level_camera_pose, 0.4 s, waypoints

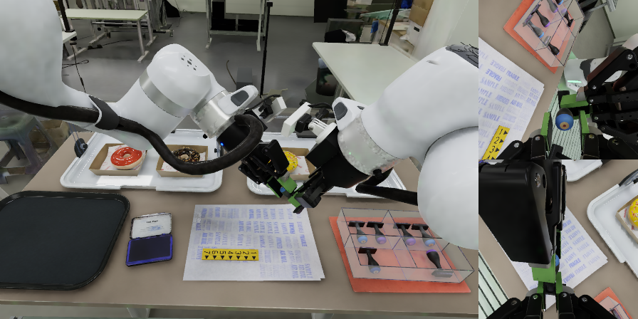R 128 396 372, -38 89 25, 56 0 83, 14. L 102 384 387, 69 58 -44, 36 -80 -48, 38. Camera 573, 2 63 78, 100 -3 0
R532599343462589525556500583014 L525596347569558456536420452038

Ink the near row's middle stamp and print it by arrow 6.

R532599343462589525555500583000 L526597347569558457536420452038
